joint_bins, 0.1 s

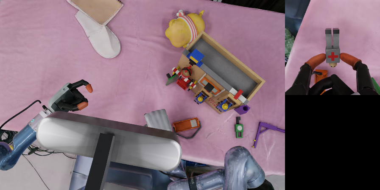R joints 58 -97 -1 -115 -32 81 -55, 302 -53 67, 1 1 -100, 85 52 1, 27, tips 28 104 114, 23 126 139, 4 69 73, -14 77 67, -32 79 67. L joints -23 -68 -6 -109 93 63 -88, 334 159 311, 9 -91 42, 95 -4 -30, 35, tips -17 92 120, -3 123 150, 7 71 81, 25 77 72, 45 80 77. Camera 228 -36 1111, 18 4 -98, 20 -98 0

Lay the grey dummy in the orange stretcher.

126 131 126 127 127 128 128 0 128 128 128 128 128 128 128 128 128 128 128 128 128 128 128 128 128 128 128 128 128 128 104 128 128 128 128 128 128 128 128 128 128 128 128 128 128 128
